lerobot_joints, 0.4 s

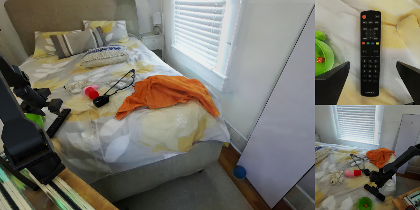R joints 70 122 70 -24 12 38, 380 -174 91, 16 -27 -95, -86 -51 0, 76. Camera -428 26 535, 47 -66 -58, -84 -53 -8
{"j1.pos": 70.1, "j2.pos": 122.4, "j3.pos": 70.3, "j4.pos": -23.7, "j5.pos": 11.8, "j6.pos": 37.8, "grip.pos": 89}

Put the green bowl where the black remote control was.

{"j1.pos": 75.1, "j2.pos": 125.2, "j3.pos": 75.8, "j4.pos": -24.8, "j5.pos": 11.8, "j6.pos": 30.5, "grip.pos": 89}
